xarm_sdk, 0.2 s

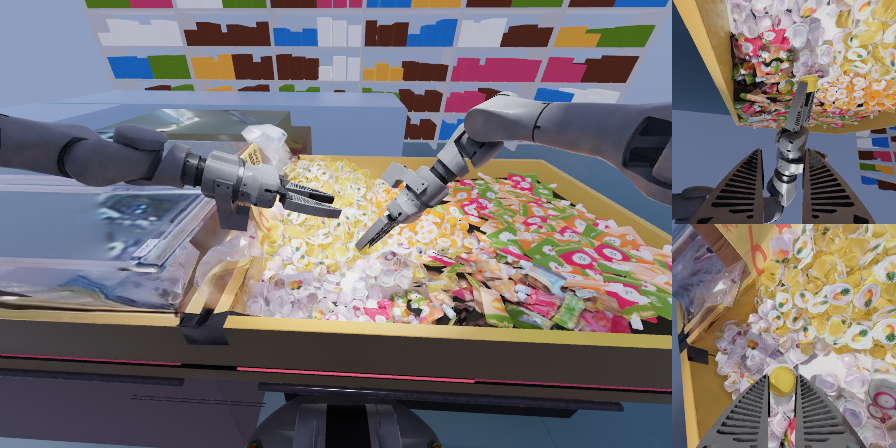R 437 -50 186, 0 62 -79, 71 -56 -44, 34. L 370 37 337, 18 -91 -36, 98 21 -5, 55. Base. Camera -119 26 610, 84 0 -55, 0 -100 0
right.set_servo_cartesian([437.0, -49.6, 186.1, -151.0, -26.1, 38.1])
right.set_gripper_position(243)
left.set_servo_cartesian([369.7, 36.8, 337.4, -172.3, 68.6, 109.6])
left.set_gripper_position(388)
base.move(0.0, 0.0, 0.0)

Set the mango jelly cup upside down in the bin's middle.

right.set_servo_cartesian([445.5, -38.8, 172.8, -159.3, -25.8, 45.2])
right.set_gripper_position(227)
left.set_gripper_position(397)
base.move(-0.1, 0.2, 0.0)
